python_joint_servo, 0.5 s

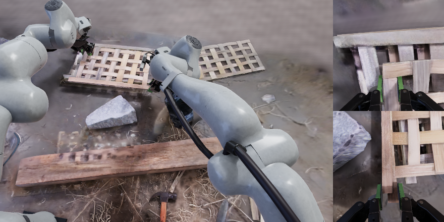R joints 35 64 -5 -54 38 127 -78, 659 117 65, -5 50 -87, 100 3 -4, 30. L joints 4 62 4 -59 -6 131 8, 823 493 43, 19 0 -98, 2 -100 1, 26. Camera 83 -51 950, 46 8 -88, 16 -99 0
right.servo_j([0.613, 1.117, -0.081, -0.948, 0.661, 2.216, -1.357])
right.gripper.move(0.030)
left.servo_j([0.068, 1.078, 0.069, -1.027, -0.106, 2.281, 0.147])
left.gripper.move(0.026)

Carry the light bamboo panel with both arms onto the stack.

right.servo_j([0.614, 1.108, -0.076, -0.959, 0.652, 2.212, -1.346])
right.gripper.move(0.000)
left.servo_j([0.066, 1.084, 0.071, -1.004, -0.113, 2.265, 0.157])
left.gripper.move(0.000)
